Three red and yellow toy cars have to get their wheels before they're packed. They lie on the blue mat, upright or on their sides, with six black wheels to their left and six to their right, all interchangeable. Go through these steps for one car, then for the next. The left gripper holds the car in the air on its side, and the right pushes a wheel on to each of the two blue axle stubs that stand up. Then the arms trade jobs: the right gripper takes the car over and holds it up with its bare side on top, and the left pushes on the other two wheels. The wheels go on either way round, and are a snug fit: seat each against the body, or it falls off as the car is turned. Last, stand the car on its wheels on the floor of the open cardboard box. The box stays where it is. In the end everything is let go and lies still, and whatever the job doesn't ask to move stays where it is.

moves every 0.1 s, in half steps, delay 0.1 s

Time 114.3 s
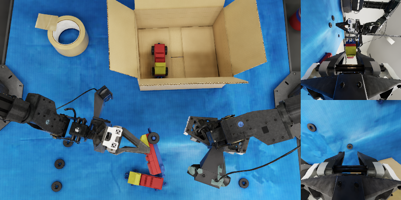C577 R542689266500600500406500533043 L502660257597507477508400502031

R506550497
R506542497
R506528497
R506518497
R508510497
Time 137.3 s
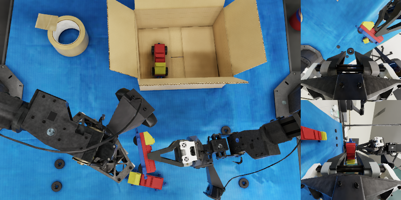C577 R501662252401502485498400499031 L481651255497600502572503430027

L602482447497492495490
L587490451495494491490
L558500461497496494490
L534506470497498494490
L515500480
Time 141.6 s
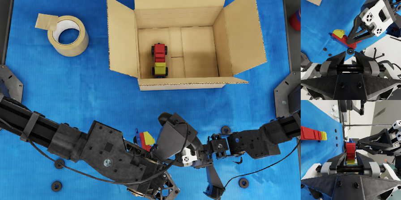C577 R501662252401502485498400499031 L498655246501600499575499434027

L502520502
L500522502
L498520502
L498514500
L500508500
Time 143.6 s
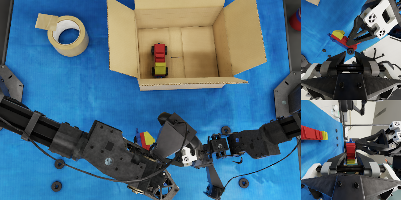C577 R501662253401502485498400499031 L498658247501600500575499434036

L500502500500500500513
L502494500
L500492500
L502492500
L500494500
L502470500
L506450499
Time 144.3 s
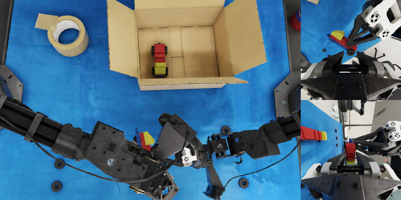C577 R500662252401502485498400499031 L498658246500600500575500434043

L483424506
L460412513500500500500
L426438522
L399472529500502500500
L382518534502504502500
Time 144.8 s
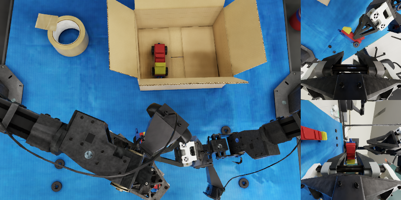C577 R500662252401502485498400499031 L485646252499600500575500434043

L374544533502506502500
L368564533502508502500
L366576534502510500500
L368588535500512500500
L374596533500514498500
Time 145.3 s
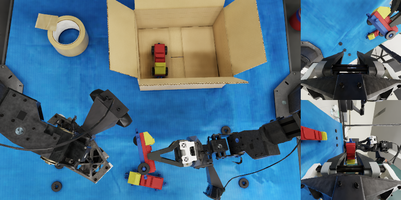C577 R500662252401502485498400499031 L460658259500600500571500430043

L395616528500512498500
L412632522500510500500
L446632513502506502500
L473624504
L486602502
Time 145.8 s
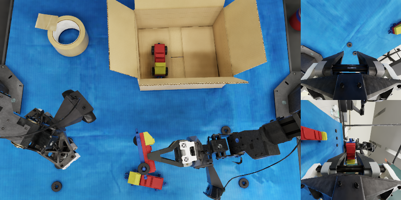C577 R500662252401502485498400499031 L445684263503600499566497425043

L488584502503502506500
L490562501
L488554502503500506500
L486536502
L486524502
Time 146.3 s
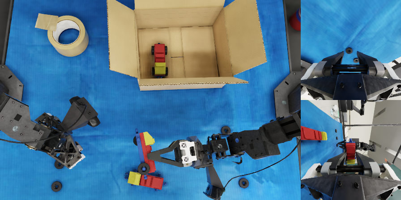C577 R500662252401502485498400499031 L445693263503600499566497425043

L486518502503502506500
L485518504503500506500
L485516504503500506500
L485516504503500506500
L490512501
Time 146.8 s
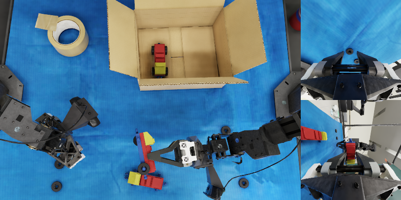C577 R500662252401502485498400499031 L444695263502600500566499425043

L494508501
L496504499
hold
hold
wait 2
L500498500500500500473
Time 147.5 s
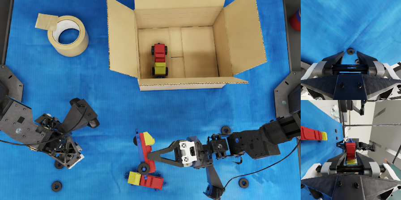C577 R501662252401502485498400499031 L443695263501600500566500425043

L500500500500500500473
L500498500500500500483
L500500502500500500490
L500500500500500500490
L500498500500500500490
L500468500
L502436500498500498490
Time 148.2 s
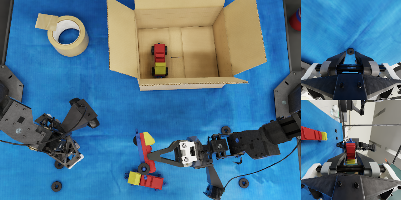C577 R501662252401502485498400499031 L443695264500600501566501425027

L516384498497504495490
L529350496497506495490
L555338497498514500490
L577342498500522502490
L613368501499536504490
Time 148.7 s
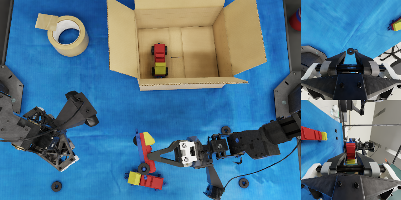C577 R501662252401502485498400499031 L451664263498600501556502417027

L637394502499546504490
L659424503498556500490
L669442503495560495490
L657462503495556493490
L641470503495550489490
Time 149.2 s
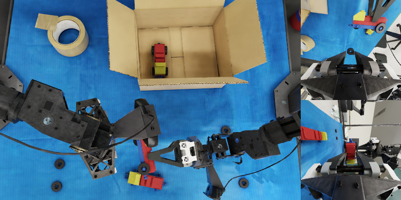C577 R501662252401502485498400499031 L483652262497600501514502401027

L600488504495532491490
L566502505497516492490
L538500505497506494490
L522490503497502494490
L516484504497500494490
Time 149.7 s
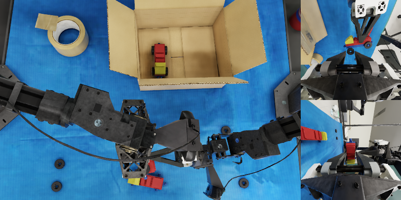C577 R501662252401502485498400499031 L493654262497600501502501400027

L514482504497500492490
L514482504499500492490
L511482506499500494490
L509482505
L505488505
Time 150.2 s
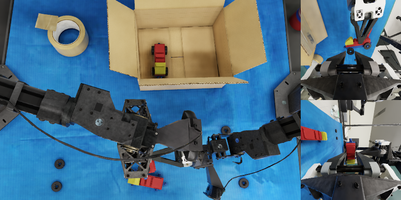C577 R501662252401502485498400499031 L494653263500600500503500400027

L502492502
L500492498
L500494500
L498496500
hold
L500496500
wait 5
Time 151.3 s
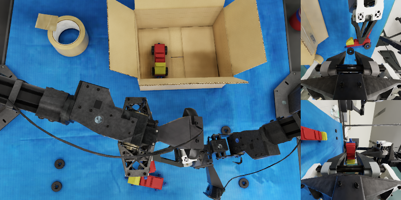C577 R501662252401502485498400499031 L494652263500600500503500400027

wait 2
L500508500
L502516500
L502516502
L498512502
L497510504
L496510501
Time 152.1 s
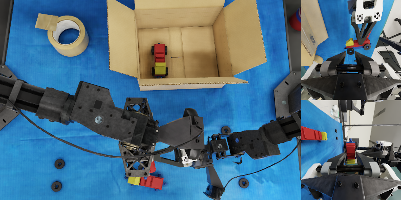C577 R501662252401502485498400499031 L495653263502600499502499400027

L496510501
L498508502
L498512502
L499516504
L500518502
L500520502
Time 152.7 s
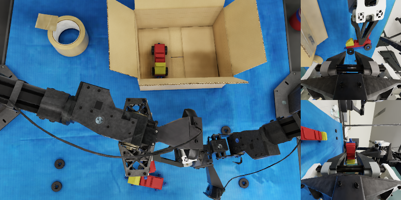C577 R501662252401502485498400499031 L495654263501600500502500400027

L500522500
L500524500
L498524500
L500518500
L500512500
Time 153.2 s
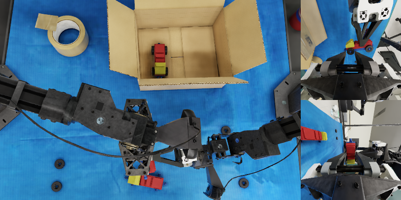C577 R501662252401502485498400499031 L495657263502600500502500400027

L500510500
L500510500
L500510500
L498510500
L498510500
L500508500
L500508500
L500506500
L500506498
L498508500500500502518
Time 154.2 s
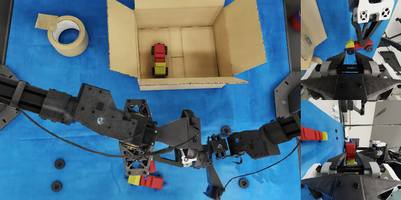C577 R501662252401503485497400500031 L495657263501600500502500400027

L500506498500500500518
L500504500500500500513
hold
hold
hold
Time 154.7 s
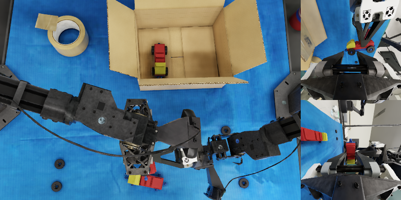C577 R501662252401503484497400499031 L495658263501600500503500400043

hold
R507484511503498492490 L500480498
R512468518506496483490 L503456496
R523440535510494469490 L474428498500500502500
R534424547513492461490 L443414504502498502500
R541422558518492456490 L396428506
R546432561523490453490 L362448507500498498500
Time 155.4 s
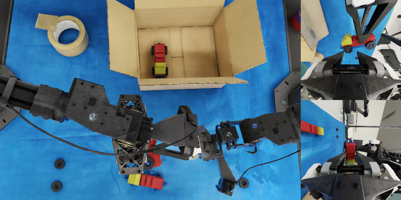C577 R505648259405523480478403491031 L486648265497600501504501400043

R543438566525492449490 L362468507499500496500
R543438572529496449490 L374480507497502494500
R543446587530500444490 L408488506497502494500
R543452597533502438490 L435492501497500494500
R545464615530508429490 L464494499
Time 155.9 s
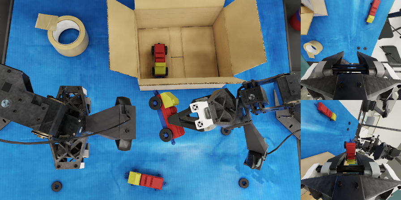C577 R514634276422561486444422470031 L462645267499600500502500400043

R547474628527514423490 L484494498
R549498644520520414490 L494494497
R547514656515526407490 L498492498
R547526660507530404490 L499492496
R547528658499534405490 L499492496
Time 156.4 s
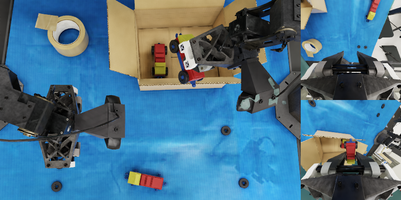C577 R525631311478597507405480476031 L460645267500600499503499400043

R544526639493532416490 L498494498
R540522620488530426490 L498496498
R531516585487522446490
R523514556489514460490
R513508524493506477490
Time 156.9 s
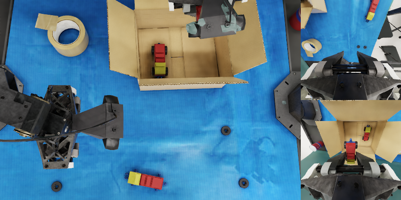C577 R531634333519598501402519495031 L460645266501600499503499400043

R507506505494500487490
R505504497495498493490
R503504494497498494490
R505504495497498494490
R505504495497498494490
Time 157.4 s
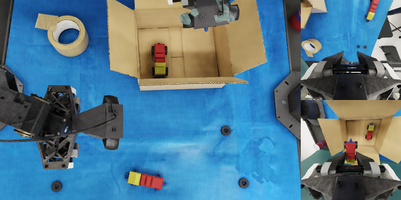C577 R532634334523597500403523495031 L460645266500600499503499400043

R503504496
R501502496
hold
hold
hold
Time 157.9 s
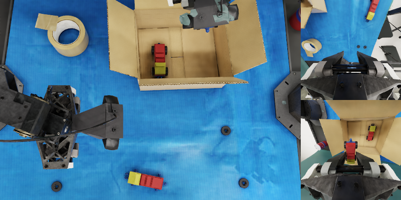C577 R532635334524597499403524494031 L460645266500600499503499400043

R504530499 L509506495503518496513
R506560499500500498490 L515512492503534492513
R512606498 L524526483506560489508
R521634497 L531538478508578487500
R523646495 L536546475512588487500
